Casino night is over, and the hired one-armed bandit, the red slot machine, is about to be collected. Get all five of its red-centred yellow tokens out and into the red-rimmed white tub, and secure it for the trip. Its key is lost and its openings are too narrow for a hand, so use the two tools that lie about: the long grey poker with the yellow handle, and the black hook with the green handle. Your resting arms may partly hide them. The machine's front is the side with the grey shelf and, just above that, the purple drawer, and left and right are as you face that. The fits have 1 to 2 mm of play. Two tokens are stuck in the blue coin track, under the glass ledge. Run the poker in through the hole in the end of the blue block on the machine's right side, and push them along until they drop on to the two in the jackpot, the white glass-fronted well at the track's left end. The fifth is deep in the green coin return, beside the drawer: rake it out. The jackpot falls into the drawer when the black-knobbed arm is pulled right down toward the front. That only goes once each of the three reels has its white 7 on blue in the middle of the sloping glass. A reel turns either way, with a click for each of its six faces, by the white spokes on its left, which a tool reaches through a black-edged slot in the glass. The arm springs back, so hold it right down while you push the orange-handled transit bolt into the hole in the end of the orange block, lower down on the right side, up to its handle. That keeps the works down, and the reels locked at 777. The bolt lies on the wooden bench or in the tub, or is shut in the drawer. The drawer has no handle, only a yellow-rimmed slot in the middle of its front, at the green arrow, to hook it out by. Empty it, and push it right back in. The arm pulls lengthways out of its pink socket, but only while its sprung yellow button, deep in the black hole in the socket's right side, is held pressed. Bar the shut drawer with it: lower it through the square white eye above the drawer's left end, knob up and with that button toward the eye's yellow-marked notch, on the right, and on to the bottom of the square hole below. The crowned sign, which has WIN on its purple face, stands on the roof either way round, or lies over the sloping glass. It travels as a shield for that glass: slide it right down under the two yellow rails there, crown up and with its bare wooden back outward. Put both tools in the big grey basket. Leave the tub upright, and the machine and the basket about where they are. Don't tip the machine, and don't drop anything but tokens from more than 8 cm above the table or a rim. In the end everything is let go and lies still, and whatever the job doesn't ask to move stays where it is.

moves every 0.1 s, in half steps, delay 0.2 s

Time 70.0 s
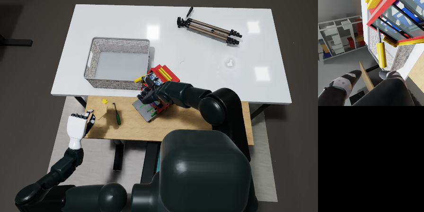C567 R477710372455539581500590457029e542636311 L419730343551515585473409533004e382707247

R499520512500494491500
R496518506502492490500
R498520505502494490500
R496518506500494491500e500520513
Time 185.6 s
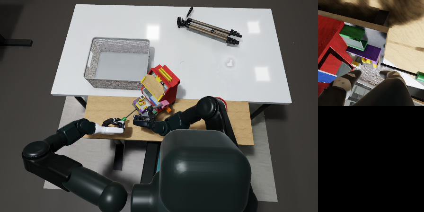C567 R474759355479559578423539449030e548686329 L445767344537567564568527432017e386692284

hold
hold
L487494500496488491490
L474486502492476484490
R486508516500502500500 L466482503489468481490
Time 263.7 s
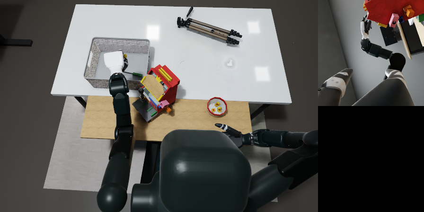C567 R557727319412475540462589474053e635675290 L454709407517563575453438563018e459732316

L468514511488500495490
L474514510488502495490
L472514511489502496490
L473510509490500498490
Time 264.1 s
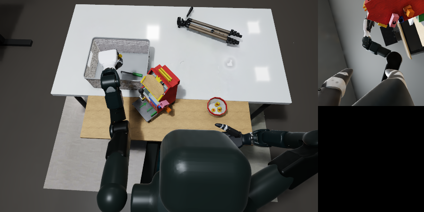C567 R557727319412475540462589474053e635675290 L446715411522571567452448570018e454727319

L479508508492500497490
L485506505494500496490
L485504505495500498490
L485506505495502498490
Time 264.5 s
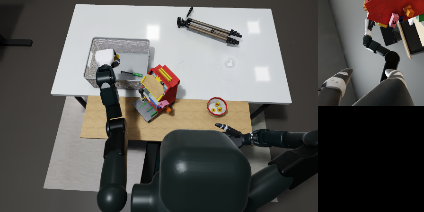C567 R557727319412475540462589474053e635675290 L442718412524574562451454574018e451724320

L485506505494502496490
L487504504
L492498502
L497496499
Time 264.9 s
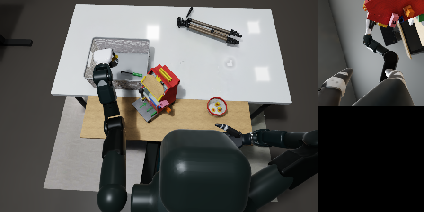C567 R557727319412475540462589474053e635675290 L440719413526577559451457576018e449723321

L497496499
hold
hold
hold
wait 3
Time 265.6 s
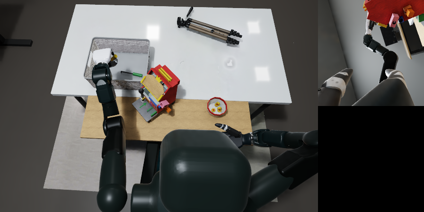C567 R557727319412475540462589474054e635675290 L439719414526577559451458576018e448722322

hold
L499528512
L495556522
L496574524
L495582522
L496576520
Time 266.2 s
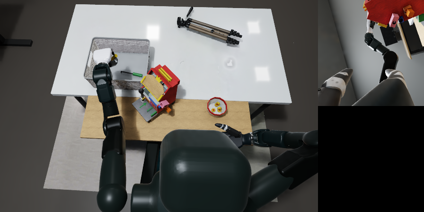C567 R557727319412475540463589474054e635675290 L439722416526576560451456576018e448722321

L497570517
L500562513
L500556509
L501552506
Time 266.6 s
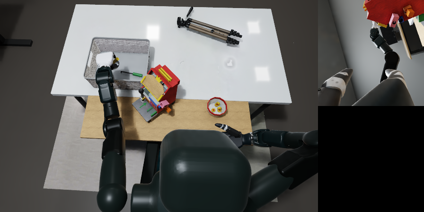C567 R557727319412475540463589474054e635675290 L438735421526576560451457576018e448724320

L500550504
L500552504
L501552506
L501550506
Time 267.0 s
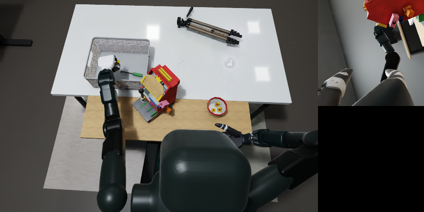C567 R557727319412475540463589474054e635675290 L437745423527576560450458576018e448725320

L498548505
L499530503
L498510501
L498502501499500503520
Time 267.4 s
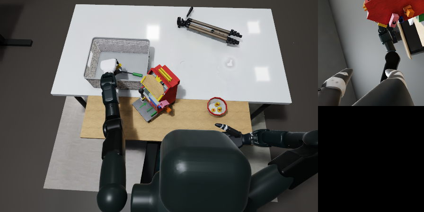C567 R557727319412475540463589474054e635675290 L438755424527576559450459576018e448725320

L498502501499500503520
L497500499501500502511
L496500500501500502505
hold
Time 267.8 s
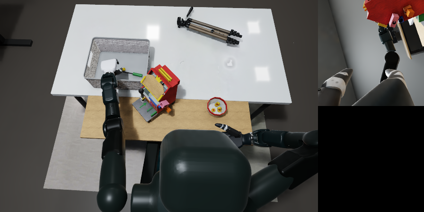C567 R557727319412475540463589474054e635675290 L438755424527577558450459577026e448724320

hold
L498466492
L501428484
L503404483
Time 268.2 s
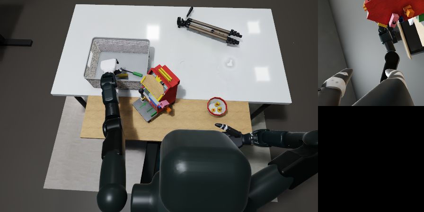C567 R557727319412475540463589474054e635675290 L438754424527577558451459577027e447724320

L506402484
L508404471
L511400463
L502428450505502497510e480516485
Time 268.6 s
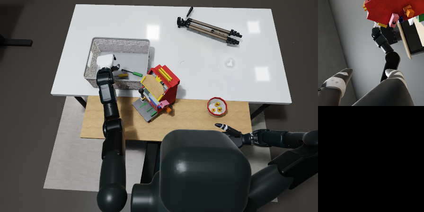C567 R557727319412475540463589474054e635675290 L437738420526578557451459577027e447725319

L494460438505506496510e469532473
L477490440502504499506
L471514441503506496512
L473526435505512493512
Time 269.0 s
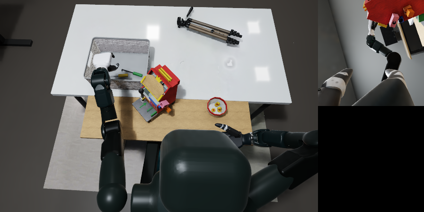C567 R557727319412475540463589474054e635675290 L440724411530575559453458577033e445727318

L463536429505512491508
L467532450500504496500e449534449
L466532452500506496511e440530445
L469530442504512494511
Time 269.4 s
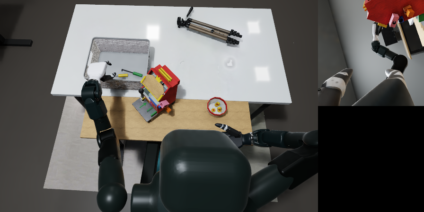C567 R557727319412475540463589474054e635675290 L435727398539571559457457580041e438736309

L456536432505512493507
L466532452503506496500e445522438
L466530452501506497507e436514433
L467530441501514497507
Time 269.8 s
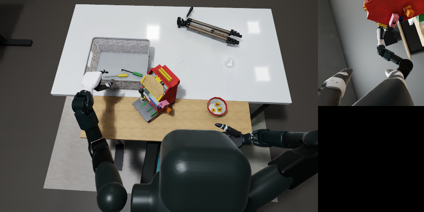C567 R557727319412475540463589474054e635675290 L431730389548566557463456582048e429740300

L458536436501512497505
L462530454501506497500
L473526462499504498500e450496442
L481520465499506498500e445488442
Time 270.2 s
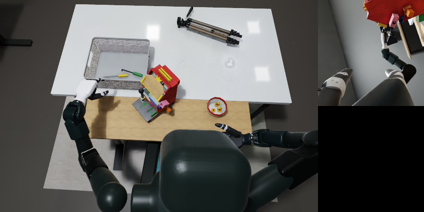C567 R557727319412475540463589474054e635675290 L425734379555563555469455584051e418743287

L474526464495506504500
L476522469496504502500
L486516476
L489512483499502498500e465482464
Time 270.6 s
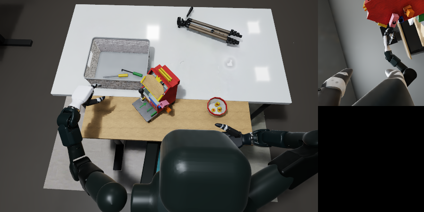C567 R557727319412475540463589474054e635675290 L422737373559562552472454585051e410741278

L492508484500504500500e458476465
L484516481495502504500
L488514484498502501500
L493512486
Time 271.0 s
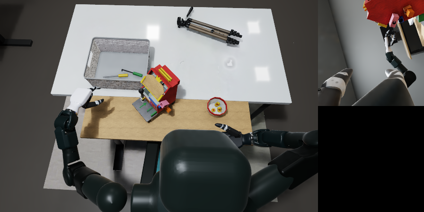C567 R557727319412475540463589474054e635675290 L420738369560561551474454585051e405739273

L493508490e473478477
L496504495e473478482
L493510495
L498506496
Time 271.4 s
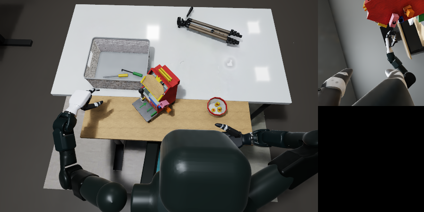C567 R557727319412475540463589474054e635675290 L420738368562560551475453585051e403738269

L500504500
hold
hold
hold
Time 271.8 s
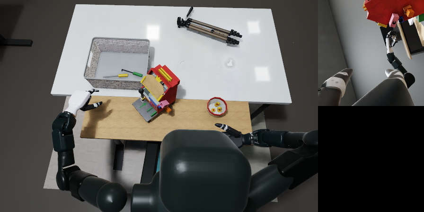C567 R557727319412475540463589474054e635675290 L419739367561562550476454585051e401736268

hold
hold
hold
hold
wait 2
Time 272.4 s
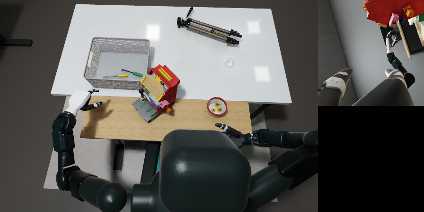C567 R557727319412475540463589474054e635675290 L419739367561562550475454585051e401736268

hold
hold
hold
hold
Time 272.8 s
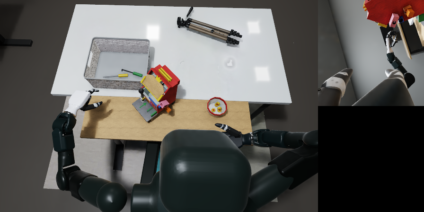C567 R557727319412475540463589474054e635675290 L419739367561561551475454585051e401736268

done
